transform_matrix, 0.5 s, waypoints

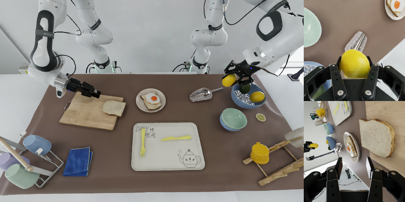R 449 -326 132, 14 88 -45, -24 -41 -88, 50. L 455 389 247, -20 -29 -93, -56 -75 36, 56. Camera 981 -35 795, -59 3 -81, 3 100 1
right matrix: 0.960 -0.241 0.143 0.449 -0.234 -0.414 0.880 -0.326 -0.153 -0.878 -0.454 0.132; gripper: 0.050
left matrix: 0.807 -0.557 -0.199 0.455 -0.591 -0.751 -0.295 0.389 0.015 0.355 -0.935 0.247; gripper: 0.056

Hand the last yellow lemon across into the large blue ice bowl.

right matrix: 0.984 -0.076 0.161 0.454 -0.177 -0.434 0.883 -0.347 0.003 -0.898 -0.441 0.066
left matrix: 0.577 -0.804 -0.141 0.442 -0.790 -0.594 0.153 0.561 -0.207 0.023 -0.978 0.217; gripper: 0.016
